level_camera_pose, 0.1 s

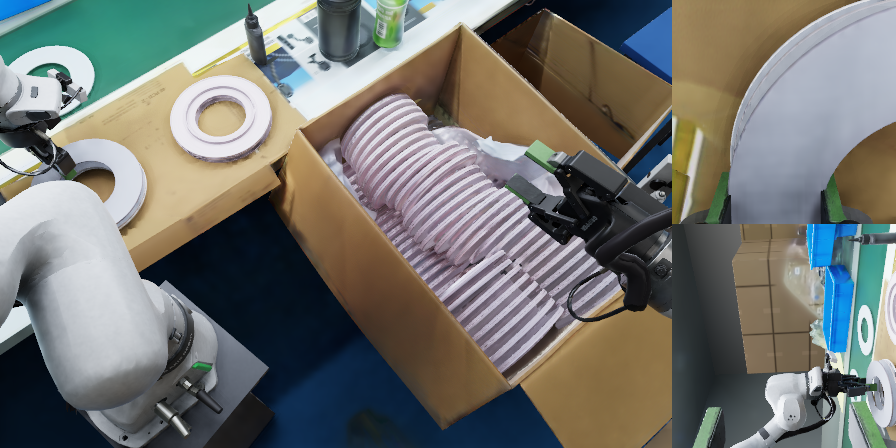R 230 545 329, -72 0 69, 0 100 0, 72. L -513 822 496, -1 100 0, 83 0 -56, 49. Camera 863, 0 91 42, 100 0 0
R557636332428500569500600500072 L372706374499600500583500444049

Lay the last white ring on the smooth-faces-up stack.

R557636332427500569500600500072 L371706375500600500584500445010
